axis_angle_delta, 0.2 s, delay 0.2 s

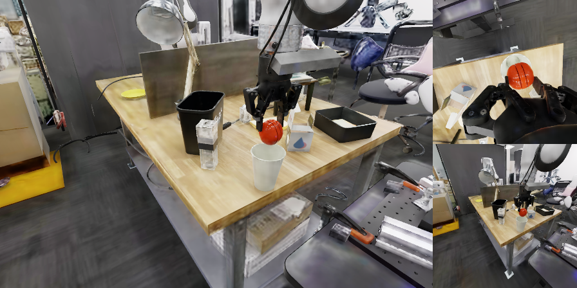R 374 155 187, 0 1 -100, 26 97 0, 53. Camera 9 565 444, 71 -49 -50, -58 -82 -3

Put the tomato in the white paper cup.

position: -0.4 0.1 -3.3; rotation: -0.30 0.89 0.35 0.1; gripper: 1.3
